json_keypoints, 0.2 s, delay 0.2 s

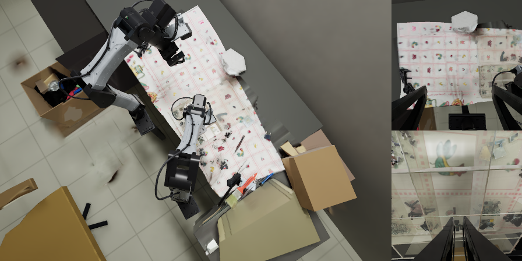R 209 15 38, -4 -2 -100, 2 -100 2, 15. L 274 276 304, 45 0 -89, -1 -100 -1, 98. Camera 119 -153 1016, 9 16 -98, 87 -50 0
{"right": {"points": [213.0, 17.4, 158.3, 208.2, 32.9, 38.1, 208.9, -2.2, 38.7]}, "left": {"points": [220.3, 275.5, 411.3, 273.6, 216.9, 303.6, 274.6, 335.1, 304.6]}}

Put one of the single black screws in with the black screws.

{"right": {"points": [221.5, 9.3, 210.4, 217.7, 27.5, 90.5, 222.9, -7.6, 90.3]}, "left": {"points": [220.3, 275.5, 411.4, 273.7, 216.8, 303.7, 274.7, 335.0, 304.7]}}
